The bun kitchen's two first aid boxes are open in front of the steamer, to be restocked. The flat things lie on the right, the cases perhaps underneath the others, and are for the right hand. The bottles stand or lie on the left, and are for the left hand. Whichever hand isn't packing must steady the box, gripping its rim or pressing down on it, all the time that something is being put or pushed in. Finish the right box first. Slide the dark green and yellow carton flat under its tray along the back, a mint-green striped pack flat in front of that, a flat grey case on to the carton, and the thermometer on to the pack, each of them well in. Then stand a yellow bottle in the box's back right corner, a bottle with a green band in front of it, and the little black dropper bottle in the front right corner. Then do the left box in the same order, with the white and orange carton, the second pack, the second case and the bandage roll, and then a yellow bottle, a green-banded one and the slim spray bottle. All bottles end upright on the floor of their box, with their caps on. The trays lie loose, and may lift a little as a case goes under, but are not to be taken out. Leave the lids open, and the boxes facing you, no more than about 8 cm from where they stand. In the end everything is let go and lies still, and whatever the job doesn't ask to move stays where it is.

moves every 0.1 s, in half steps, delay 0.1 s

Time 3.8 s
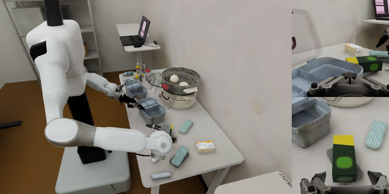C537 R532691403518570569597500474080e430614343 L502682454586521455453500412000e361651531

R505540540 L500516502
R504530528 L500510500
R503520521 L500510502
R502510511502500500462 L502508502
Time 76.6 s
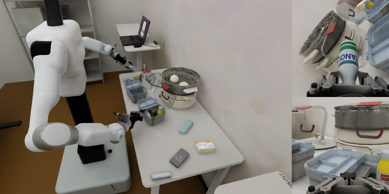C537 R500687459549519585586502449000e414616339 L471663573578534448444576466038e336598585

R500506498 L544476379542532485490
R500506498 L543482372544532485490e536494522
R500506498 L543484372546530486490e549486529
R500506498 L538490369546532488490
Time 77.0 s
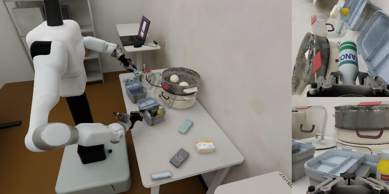C537 R500687459549519585586502449000e414616339 L480661551570546446448585505038e342601586

R500506498 L538492367544532487490
R500506498 L540490370544532485490
R500506498 L542488368543532483490
R500506498 L544488370543532483490
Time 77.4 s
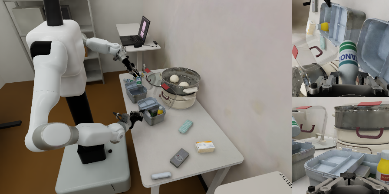C537 R500687459549519585586502449000e414616339 L487662527563560450461580546038e355609587

R500506498 L545490373543532483490
R500506498 L544490370543532483490
R500506498 L543492372543532483490
R500506498 L545494373543532481490
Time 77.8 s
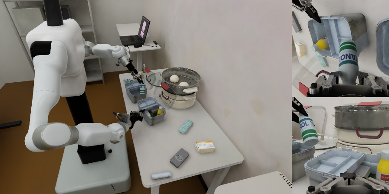C537 R500687459549519585586502449000e414616339 L496663502560569459482562577037e375625578

R500506498 L546498377543532481490e632528450
R500506498 L544502379542532485490e640508452
R500506498 L546504385544532485490
R500506498 L547504392542530487490
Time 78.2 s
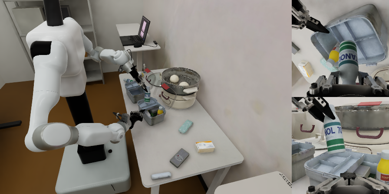C537 R500687459549519585586502449000e414616339 L506663478561573468508535594037e402632566

R500506498 L545506401540528488490e627472438
R500506498 L538506421533524491490e612456458
R500506498 L533504438528520492490
R500506498 L524504458522512495490
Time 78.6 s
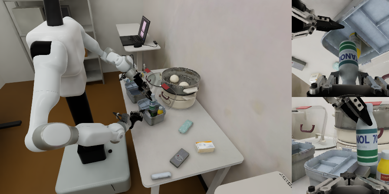C537 R500687459549519585586502449000e414616339 L514664459561576476528509596037e424628554

R500506498 L517502469513508495490e555460484
R500506498 L511500488507504497490e538464503
R500506498 L506498499
R500506498
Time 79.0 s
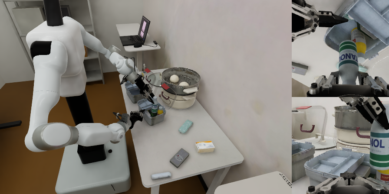C537 R500687459549519585586502449000e414616339 L516665453562576479533500594037e433623550

R500506498
R500506498
R500506498
R500506498
R500506498
R500506498
R500506498
R500506498
R500506498
R500506498
R500506498 L500510500
R500506498 L498522498502500498490
R500506498 L498540498e517478506
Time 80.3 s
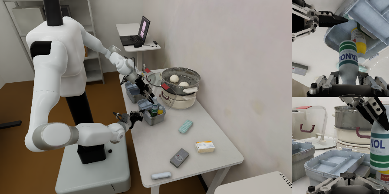C537 R500687459549519585586502449000e414616339 L517666453562576479533499594037e434622550

R500506498 L495554495e521474507
R500506498 L503556505
R500506498 L505556505
R500506498 L503552503
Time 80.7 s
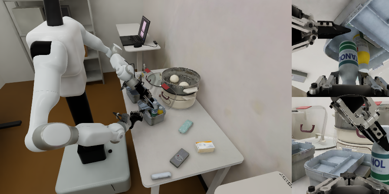C537 R500687459549519585586502449000e414616339 L516675452562576479533498594037e436620551

R500506498 L502548498e510494494
R500506498 L504540499e512490494
R500506498 L506532501
R500506498 L506526501
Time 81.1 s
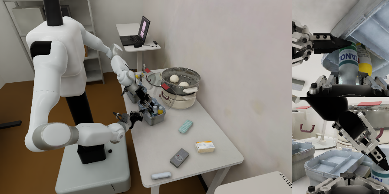C537 R500687459549519585586502449000e414616339 L517683452562576479533499594037e437620550

R500506498 L504524501
R500506498e491508504 L500522500
R500506498e489508504 L498518500
R500506498 L498512498500500500514
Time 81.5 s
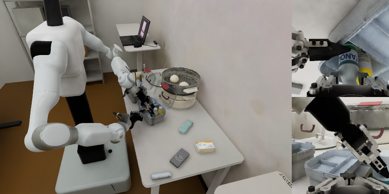C537 R500687459549519585586502449000e413616339 L518688452562576480533498594037e437620549

R500506498 L500506500500500500510
R500506498 L500504500500500500507
R500506498
R500506498
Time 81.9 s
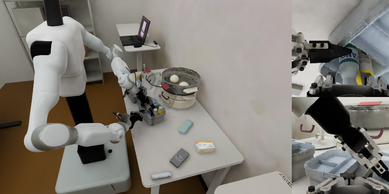C537 R500687459549519585586502449000e413616339 L518688452562576480533498594046e437621549

R500506498
R500506498
R500506498
R500506498
R498506498
R500506498
R500506498
R500506498
R500506498
R500506498
R498506498 L496484501
R500506498 L491468502
R500506498 L487448503
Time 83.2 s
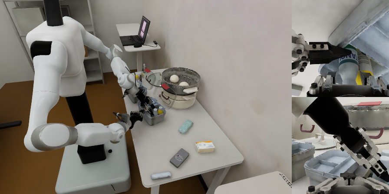C537 R500687459549519585586502449000e413616339 L517688452562576480533498594046e436620549

R500506498 L487436505
R500506498 L481420504
R498506498 L476410505
R500506498 L466434543511516498500e506438563
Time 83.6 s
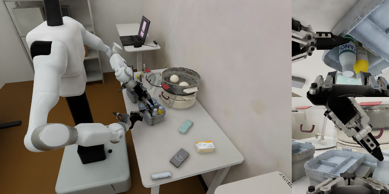C537 R500687459549519585586502449000e413616339 L513675454561576481532498595046e436617554

R500506498 L456466586522532501500e496406600
R498506498 L451488618531538501500
R500506498 L447488615531538501500
R500506498 L446492613531538501500e459392591
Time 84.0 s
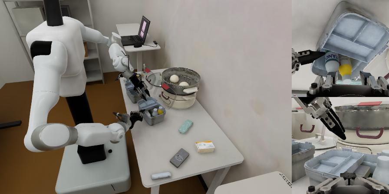C537 R500687459549519585586502449000e413616339 L505670469557579480549486586046e434604569

R500506498 L451492610529538500500e457382581
R498504498 L455494611529536500500
R497500497 L455496607528534502500
L457496601528532502500
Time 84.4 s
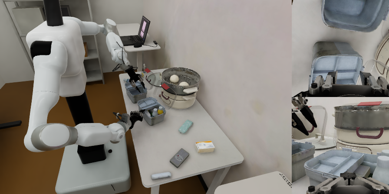C537 R500687459550519585586502449000e413616339 L494669494551584482573469561046e423581587

L462494598526530502500e456400533
Re491506502 L462496596524528503500e455404525
Re491506502 L466496597524528501500
L468498597524528501500
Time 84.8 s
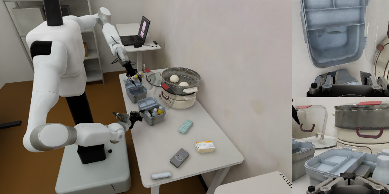C537 R499687459549520585586502449000e412616339 L486669514546588487585461537046e413562594

L468500595524528501500
L471500600526530502500e458426503
L471500602526530504500e468422495
L478502606528528504500
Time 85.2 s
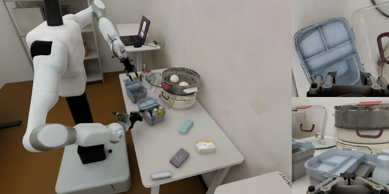C537 R499687459550520585586502449000e412617339 L479669534542591493591459509046e403550596

L483504603526526504500
L489504596524526503500
L493504593522524503500e517430469
L500508600524526503500e563404440
